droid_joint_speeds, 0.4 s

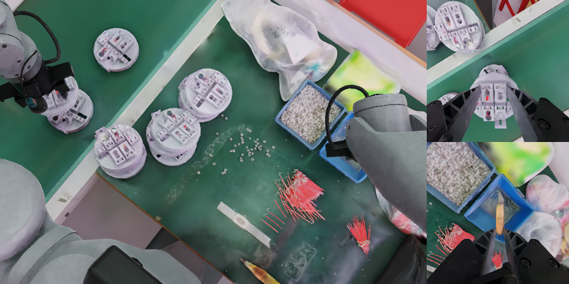R joints 19 -70 -55 -91 127 45 -19, 448 -151 92, 13 -14 -98, 66 -72 20, 11. L joints 26 26 5 -123 11 -23 -61, 151 415 116, -7 -9 -99, -86 51 1, 43. Camera 149 -3 965, 15 12 -98, 61 -79 0

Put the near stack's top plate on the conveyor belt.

[-0.24, -0.17, -0.11, 0.28, -0.04, -0.14, 0.14, 1.00, 0.00, -0.07, 0.34, 0.70, 0.41, -0.19, 0.65, 1.00]
